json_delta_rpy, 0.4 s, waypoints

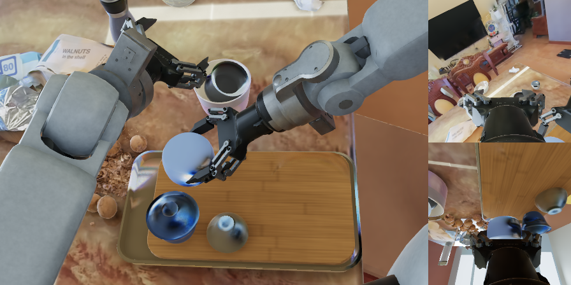R 449 220 110, 17 79 -59, -98 21 0, 86. L 573 174 263, 73 -52 -44, -68 -60 -42, 101. Camera -42 226 853, 56 -6 -82, -27 -96 -11

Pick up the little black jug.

{"right": {"position": {"x": 1.3, "y": 1.0, "z": -3.2}, "rotation": {"roll": 0.2, "pitch": 0.0, "yaw": 0.0}, "grip": 0.44}, "left": {"position": {"x": 25.5, "y": -17.0, "z": -54.3}, "rotation": {"roll": 19.7, "pitch": 12.5, "yaw": -19.9}, "grip": 1.00}}
